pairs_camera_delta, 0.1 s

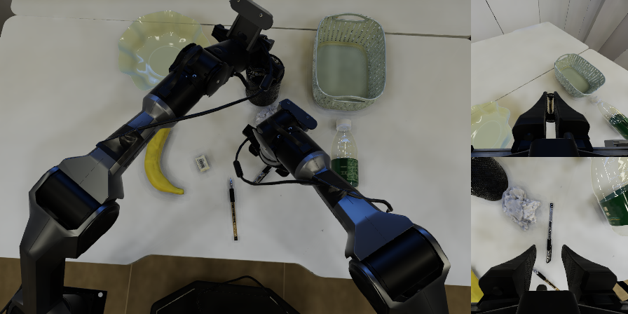R 81 0 828, 6 17 98, 77 62 -15, 42. L 57 -217 750, 50 -40 77, 78 59 -20, 9. Camera 863, 0 -29 -96

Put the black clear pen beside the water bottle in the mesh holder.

R: position x=+6 y=-7 z=+5 rotation rx=-1.5 ry=+0.3 rz=+1.5 grip=+1 | L: position x=+2 y=+1 z=-2 rotation rx=-0.1 ry=+0.6 rz=-0.2 grip=-9
